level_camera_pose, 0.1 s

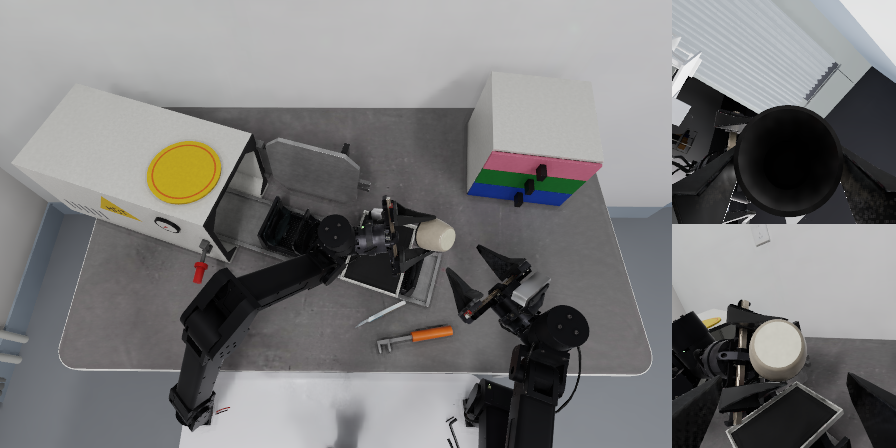R 239 699 249, -61 4 79, 77 26 58, 87. L 180 710 309, 98 -21 1, -18 -77 61, 64. Camera 982, 0 91 42, 100 0 0
R560675312439504579577526558087 L545677327598479501482423561064

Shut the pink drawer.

R560675312439504579577526558088 L546679328598479502482423562057
